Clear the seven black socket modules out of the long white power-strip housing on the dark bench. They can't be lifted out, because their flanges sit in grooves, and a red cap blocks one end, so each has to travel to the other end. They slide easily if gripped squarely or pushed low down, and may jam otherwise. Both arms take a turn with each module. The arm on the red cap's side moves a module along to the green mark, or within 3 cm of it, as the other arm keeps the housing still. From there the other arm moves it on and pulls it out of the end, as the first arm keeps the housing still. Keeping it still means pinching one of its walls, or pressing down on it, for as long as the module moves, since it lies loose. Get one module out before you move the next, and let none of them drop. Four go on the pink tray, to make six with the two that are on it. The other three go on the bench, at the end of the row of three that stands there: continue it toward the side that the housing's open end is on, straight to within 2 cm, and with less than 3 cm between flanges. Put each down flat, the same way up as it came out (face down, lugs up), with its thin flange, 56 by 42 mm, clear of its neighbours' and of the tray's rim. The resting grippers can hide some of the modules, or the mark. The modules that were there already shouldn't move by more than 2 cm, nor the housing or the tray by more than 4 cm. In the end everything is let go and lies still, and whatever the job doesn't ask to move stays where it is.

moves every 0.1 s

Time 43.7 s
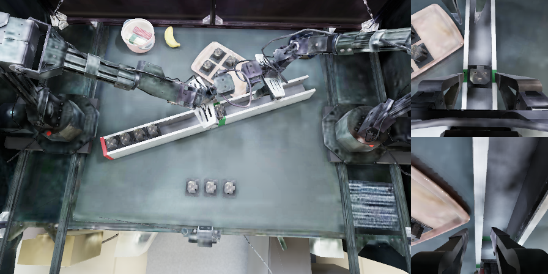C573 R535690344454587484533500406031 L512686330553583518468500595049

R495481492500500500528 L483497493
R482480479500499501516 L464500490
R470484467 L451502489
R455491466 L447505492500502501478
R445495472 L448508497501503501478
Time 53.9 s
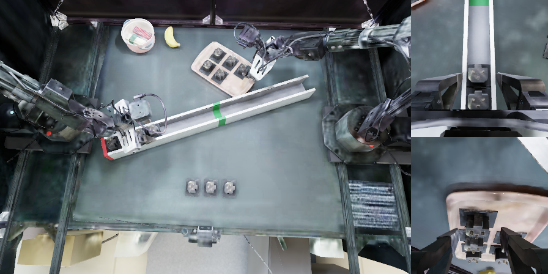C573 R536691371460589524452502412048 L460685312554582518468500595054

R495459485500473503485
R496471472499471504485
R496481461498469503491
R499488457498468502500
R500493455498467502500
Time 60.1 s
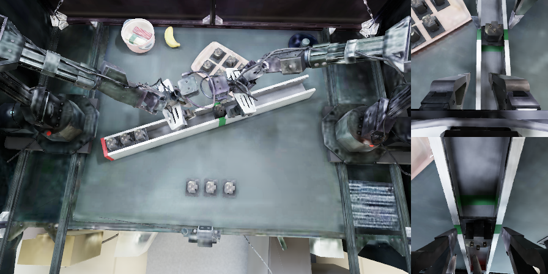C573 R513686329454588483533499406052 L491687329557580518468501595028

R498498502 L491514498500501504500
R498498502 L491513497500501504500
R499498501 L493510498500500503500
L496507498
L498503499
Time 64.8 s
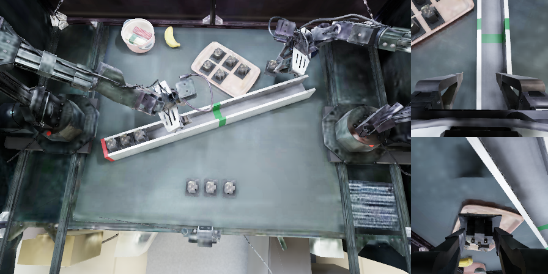C573 R553680364454587515467499406031 L487687327552584518468499595054

R426515486501525499490 L499488475
R449510493502514499490 L500491482
R456514495504509498490 L485494486
R455518498502513498490 L471497487
R464531495502506498490 L459497484
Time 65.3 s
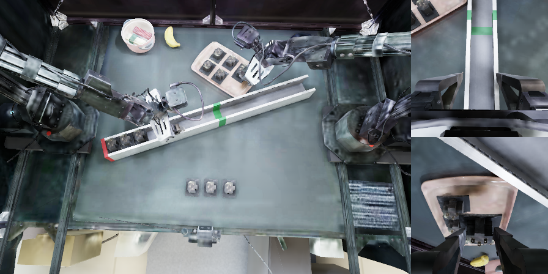C573 R529685361460587528441498420031 L480685320553583518467500594054

R478540495503499498490 L453499481
R492537501502498498490 L451499482
R498529501 L450500482
R502519499 L453501483
R503513498 L455501485
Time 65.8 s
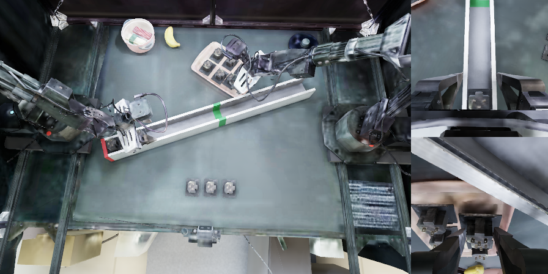C573 R524694361459586530441500419031 L458685312554582517468501595054

R505510497 L465501489
R506509497 L474501492
R505509497 L486502497
R505509497 L493502500
R504507498 L498502501
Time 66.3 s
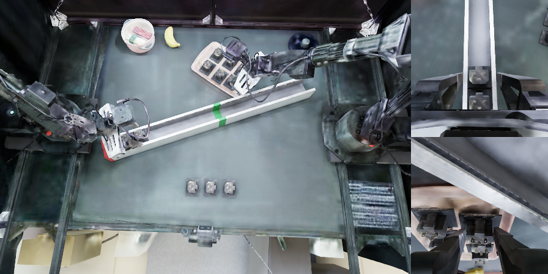C573 R525696361460587530442501419031 L450685309555582517469501595054

R503505498 L499502501
R502502499
L499502501
hold
hold
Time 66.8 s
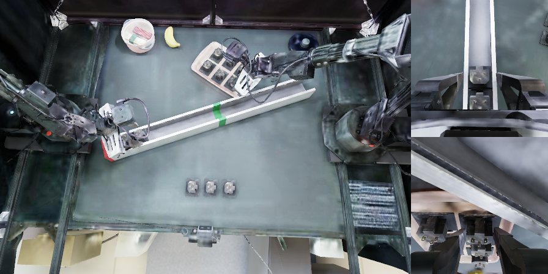C573 R525697361461587529442501419031 L450685309555582518468501595054

hold
hold
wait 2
R500502499
R500504499
R500504499500500500518
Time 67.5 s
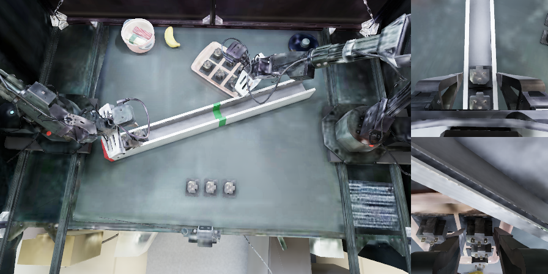C573 R526697361461587529442501419033 L450685309554582518468500595054

R500502499500500500518
R500502500500500500513
hold
R500502499
hold
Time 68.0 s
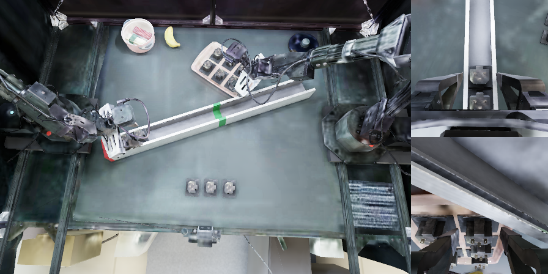C573 R525697360461587529442501419048 L450685309554582518468500595054

hold
R500490501
R501480500
R500469500500493499500
R497460502500487499500
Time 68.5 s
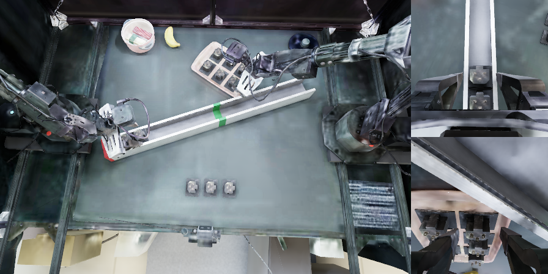C573 R527693359462589526448503414048 L450685309554582518468500595054

R500461499499480498500
R507464498498477497500
R513473493497475497486
R517480489497474497486
R519487487498473496491
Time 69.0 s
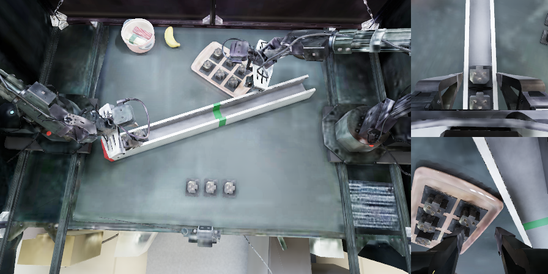C573 R532684354463593508489504401035 L450685309554582518468500595054

R522490485498473496500
R525495484497472495500
R526496484497472494500
R519506489498480495500
R513516493498488497500
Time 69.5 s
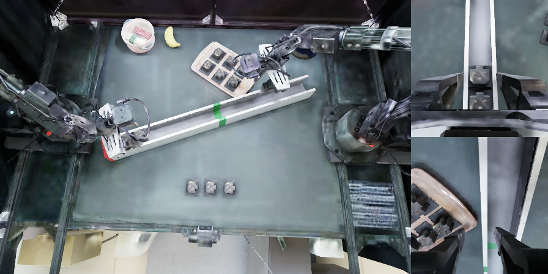C573 R541684348471595492531501405034 L450685309554582518468500595054

R506521497499495499500
R504523500
R501514501
R501506501
R501502501
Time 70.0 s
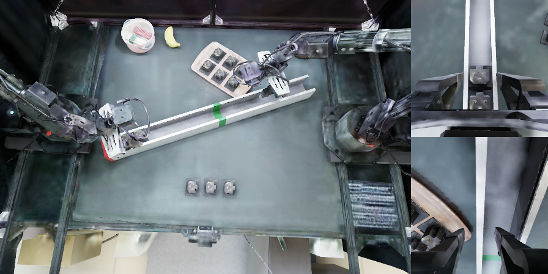C573 R542690347472596491534501406034 L450685309554582518468500595054

hold
hold
R501501501
hold
hold
hold
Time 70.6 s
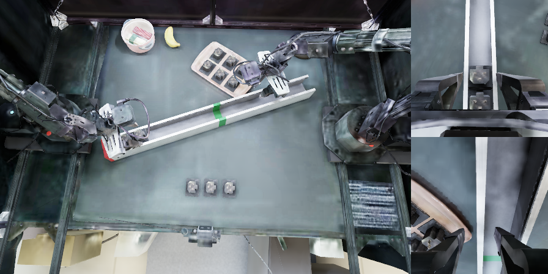C573 R543690347472596491533500406034 L450685309554582518468500595054

hold
hold
R500500500500500500466 L500500501500500500468
R499500501500500500466 L500499500500500500468
R499500501500500500479 L500500500500500500481
R500500500500500500493 L500500500500500500492
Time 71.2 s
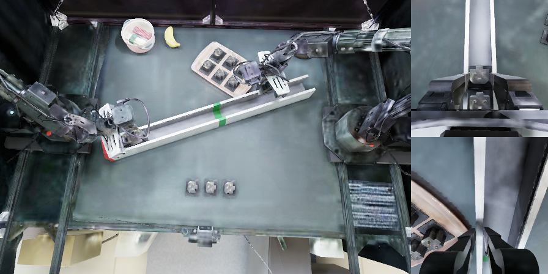C573 R543690347472596490533500406008 L450685309554582518468500595032

R500500501500500500493 L500500500500500500492
R500500501500500500493 L500500500500500500492
L506499502
L512499505
L526498510
L536497514
L545497517
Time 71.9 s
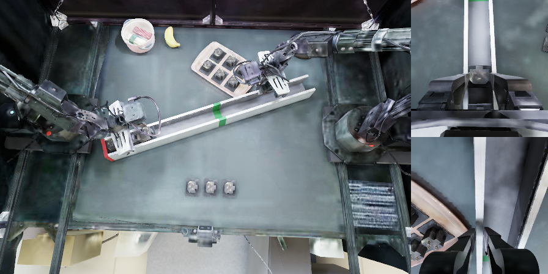C573 R543690347472596490533500406008 L458685312554582518470499595032

L550497518
L552497519
L553497519
L553497519
L553496520499498498490
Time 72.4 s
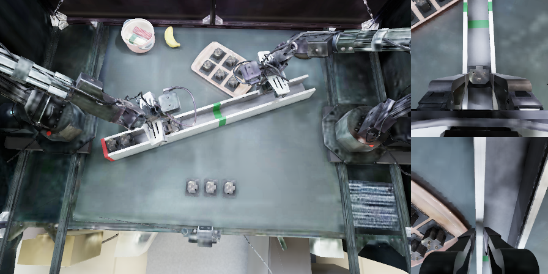C573 R543690347472596490533500406008 L477685318553583518470498595032

L553497520
L553496520499498498490
L553496520
L553494520498498498490
L549495519498498498490
